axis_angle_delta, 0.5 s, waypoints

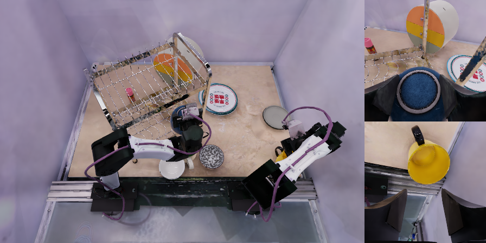R 110 -473 154, 30 -10 -95, 32 -93 20, 60. L 294 -5 219, 98 21 0, 21 -98 4, 71. Camera -172 8 955, 49 0 -87, 0 -100 0

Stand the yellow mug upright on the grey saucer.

right position: -1.1 2.2 -2.6; rotation: 0.94 0.33 0.11 7.7; gripper: 6.0
left position: 0.8 -0.5 -2.2; rotation: 0.92 0.32 -0.20 5.8; gripper: 3.1
